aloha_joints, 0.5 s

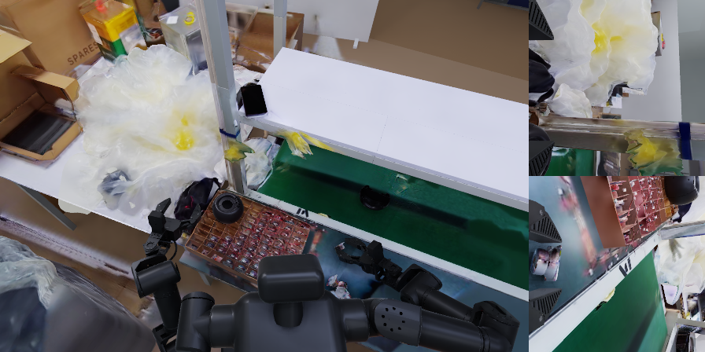R joints -109 -110 157 -123 -48 -9 7, 352 -275 35, 66 54 -52, 62 -79 -2, 56. L joints 3 14 34 -144 7 62 -43, 485 337 250, 93 -26 -26, -28 -96 -3, 108. Camera -156 47 1299, 57 -1 -82, -5 -100 -2
[0.045, 0.249, 0.586, -2.506, 0.131, 1.087, -0.754, 1.00, -1.894, -1.922, 2.737, -2.154, -0.846, -0.153, 0.117, 0.52]

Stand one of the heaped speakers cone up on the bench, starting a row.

[0.045, 0.249, 0.586, -2.506, 0.131, 1.087, -0.754, 1.00, -1.834, -1.899, 2.512, -2.306, -0.992, 0.212, 0.056, 0.53]
